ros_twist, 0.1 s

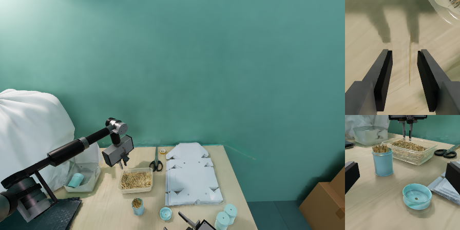R 423 1 101, 71 70 -11, 70 -71 0, 69. L 738 281 36, 1 -1 -100, -82 57 -1, 20. Base. Camera 138 1 770, 83 1 -55, 1 -100 -1

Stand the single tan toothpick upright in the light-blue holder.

right_twist: {linear: {x: 0.000, y: 0.000, z: 0.000}, angular: {x: 0.00, y: 0.00, z: 0.00}}
right_gripper: {position: 0.069}
left_twist: {linear: {x: -0.033, y: 0.003, z: -0.091}, angular: {x: 0.01, y: 0.06, z: 0.03}}
left_gripper: {position: 0.020}
cmd_vel: {linear: {x: 0.000, y: 0.000}, angular: {z: 0.00}}
